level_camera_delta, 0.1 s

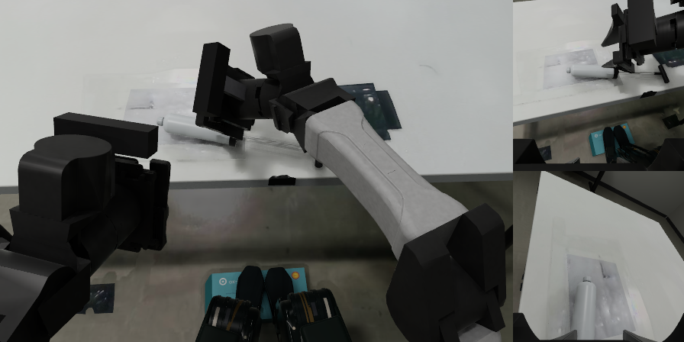R -71 541 498, -81 44 39, 15 -49 86, 52. L -137 484 270, 15 59 79, 98 0 -19, 42. Camera 639, 0 82 57, 100 0 0

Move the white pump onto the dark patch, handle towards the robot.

R505526491492500497499 L500500500500500500501
